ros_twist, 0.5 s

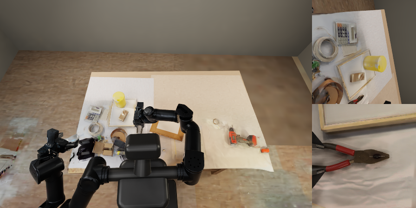R 412 45 37, 0 0 -100, -11 -99 0, 30. L 254 440 277, 74 -30 -60, -38 -93 0, 107. Camera -138 -41 1308, 51 -3 -86, -4 -100 2

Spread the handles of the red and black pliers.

right_twist: {linear: {x: 0.002, y: 0.005, z: -0.025}, angular: {x: 0.00, y: 0.01, z: -0.01}}
right_gripper: {position: 0.000}
left_twist: {linear: {x: 0.000, y: 0.000, z: 0.000}, angular: {x: 0.00, y: 0.00, z: 0.00}}
left_gripper: {position: 0.107}
